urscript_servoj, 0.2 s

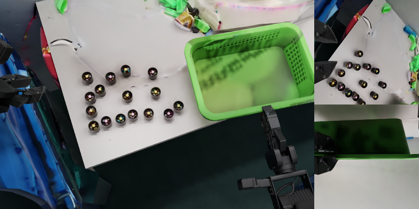R joints -1 -47 34 -91 48 4 -26, 529 -228 142, 93 37 0, 0 0 100, 10. L joints 71 92 73 -117 94 57 7, 445 365 242, 48 -20 -85, -41 -91 -2, 37. Camera 206 11 1015, 31 6 -95, 19 -98 0
servoj([-0.0250, -0.8130, 0.5857, -1.5813, 0.8342, 0.0717, -0.4512]) # right
rq_move(231) # right
servoj([1.2401, 1.5999, 1.2818, -2.0484, 1.6400, 0.9964, 0.1187]) # left
rq_move(167) # left

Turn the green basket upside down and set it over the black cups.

servoj([-0.0199, -0.8142, 0.5795, -1.5871, 0.8328, 0.0792, -0.4522]) # right
rq_move(255) # right
